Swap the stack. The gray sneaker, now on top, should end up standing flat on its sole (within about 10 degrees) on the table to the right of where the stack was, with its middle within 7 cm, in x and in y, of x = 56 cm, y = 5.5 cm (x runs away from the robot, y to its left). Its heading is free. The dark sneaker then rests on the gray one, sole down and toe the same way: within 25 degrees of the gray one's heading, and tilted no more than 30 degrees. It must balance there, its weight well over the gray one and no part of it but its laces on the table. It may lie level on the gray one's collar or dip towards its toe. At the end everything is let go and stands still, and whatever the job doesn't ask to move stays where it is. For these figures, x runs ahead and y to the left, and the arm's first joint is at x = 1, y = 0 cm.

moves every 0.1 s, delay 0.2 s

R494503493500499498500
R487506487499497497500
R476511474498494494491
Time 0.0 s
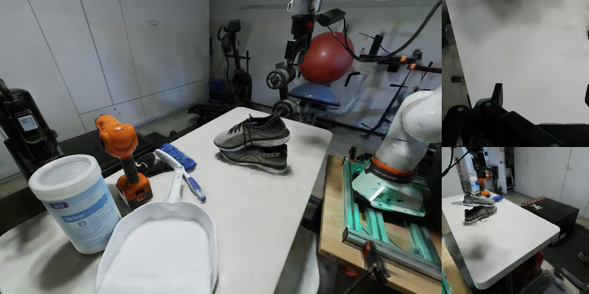C533 R576531436511598514433518428089e670468362

R466514465497493492491
R457518454496491489479
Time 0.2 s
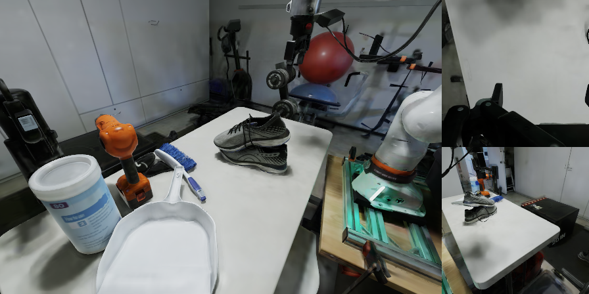C533 R576532435512598514434518427089e669468362

R451520448495490487487
R447521445495490486475
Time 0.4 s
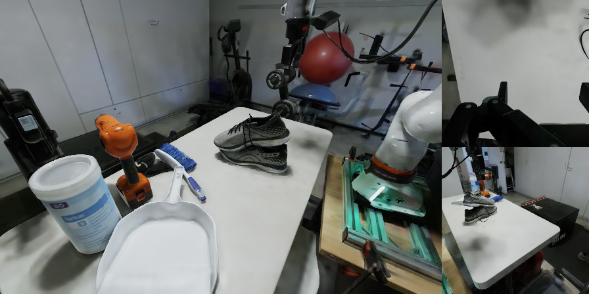C533 R572534431514598515438520425079e667467363

R446522445494490486486
R445521447494490486473
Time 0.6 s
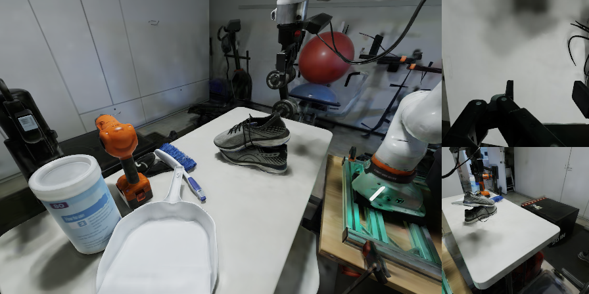C533 R563538421519597514445523420066e661467366

R446521449495490486483
R450518454495491486486
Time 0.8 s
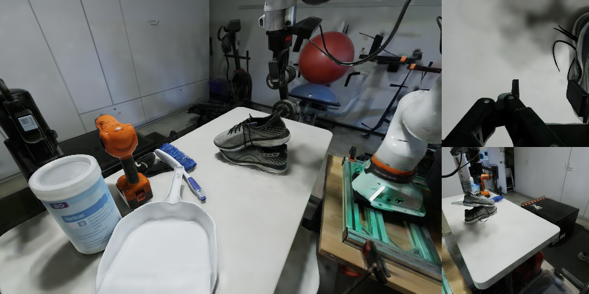C533 R556541412525596513451524416054e653467369

R454515460497492487494
R463511471498494489500
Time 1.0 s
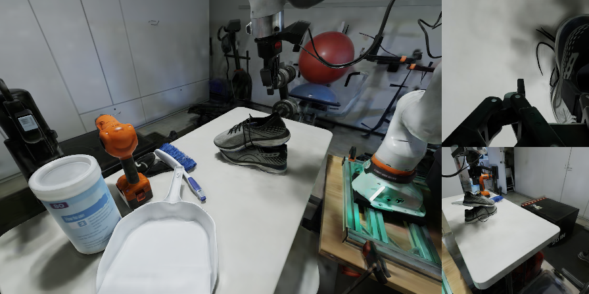C533 R548545403529595512458524413041e644468373

R470507480499495491500
R482502490500498494500
